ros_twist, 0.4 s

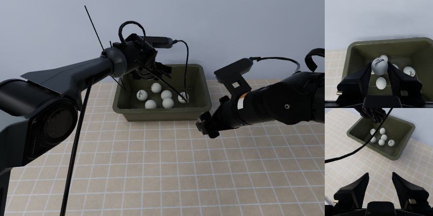R 328 -87 150, 49 31 -81, 54 -84 1, 65. L 554 78 118, 65 -1 -76, -5 -100 -4, 39. Camera 15 23 519, 69 2 -72, 0 -100 -2

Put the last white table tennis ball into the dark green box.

right_twist: {linear: {x: -0.002, y: 0.001, z: -0.001}, angular: {x: 0.00, y: 0.00, z: 0.00}}
right_gripper: {position: 0.066}
left_twist: {linear: {x: 0.021, y: -0.124, z: -0.059}, angular: {x: -0.04, y: -0.09, z: -0.12}}
left_gripper: {position: 0.034}
